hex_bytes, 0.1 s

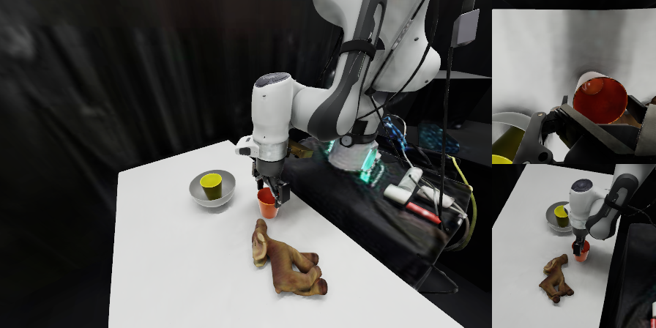R 52 382 363, 0 100 0, 52 0 -85, 88. Camera 456, -3 57 82, 100 5 0

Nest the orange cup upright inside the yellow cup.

8057FF7FD800800800001
